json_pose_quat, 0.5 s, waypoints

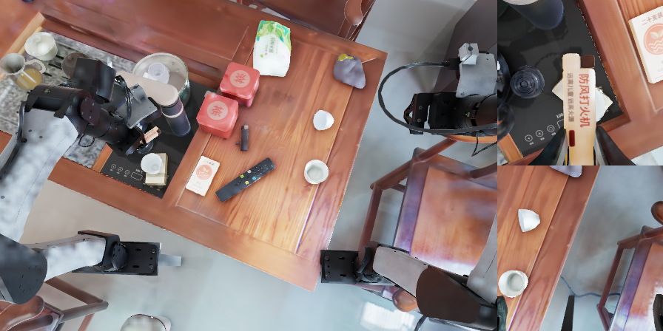R 273 -353 316, 47 -1 -88, 2 -100 2, 98. L 261 248 153, 16 -20 -97, -68 -74 5, 19. Camera -6 -11 819, 31 0 -95, 4 -100 1
{"right": {"position": [0.273, -0.353, 0.316], "rotation": [0.006, 0.970, 0.014, 0.241], "gripper": 0.098}, "left": {"position": [0.261, 0.248, 0.153], "rotation": [0.067, 0.925, -0.357, 0.110], "gripper": 0.019}}

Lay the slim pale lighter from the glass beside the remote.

{"left": {"position": [0.269, 0.067, 0.074], "rotation": [0.120, 0.789, -0.582, 0.156], "gripper": 0.014}}
